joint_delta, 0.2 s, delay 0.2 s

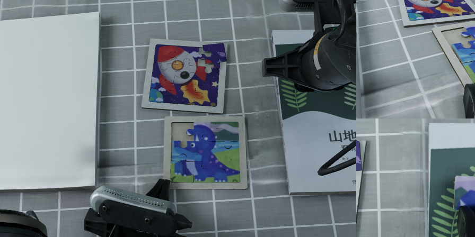R joints 29 107 -58 -17 28 39, 362 -137 41, 38 4 -92, 4 -100 -2, 7. L joints -84 116 -25 -70 -66 4, 210 50 14, 88 -23 -42, -26 -97 -1, 0. Camera -25 19 711, 43 2 -90, 1 -100 -2

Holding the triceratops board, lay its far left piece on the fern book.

R502517510487487509496
